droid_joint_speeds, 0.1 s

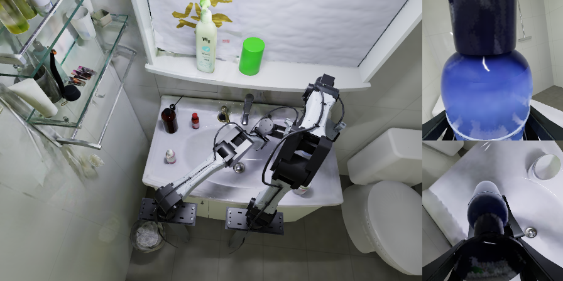R joints -23 100 86 -65 13 99, 319 -336 270, 8 -28 -96, -82 52 -22, 55. L joints -44 179 128 82 66 -15, 330 -372 173, -39 -90 21, -91 34 -24, 63. Camera -174 -3 1031, 48 3 -88, 10 -100 2

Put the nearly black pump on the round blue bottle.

[0.00, -0.10, 0.07, -0.13, 0.05, 0.02, 0.28, 0.00, 0.04, 0.01, -0.16, 0.00, -0.01, 0.77]
